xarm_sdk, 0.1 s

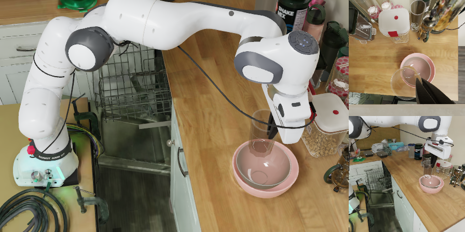R 621 -263 501, 0 10 -100, -3 -99 -10, 6. Camera 206 -950 1436, 13 65 -75, 98 -20 0
arm.set_servo_cartesian([621.5, -263.4, 501.1, -174.5, 0.4, -1.9])
arm.set_gripper_position(60)

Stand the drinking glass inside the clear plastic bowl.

arm.set_servo_cartesian([624.0, -286.8, 508.2, -174.2, -0.1, -2.3])
arm.set_gripper_position(0)
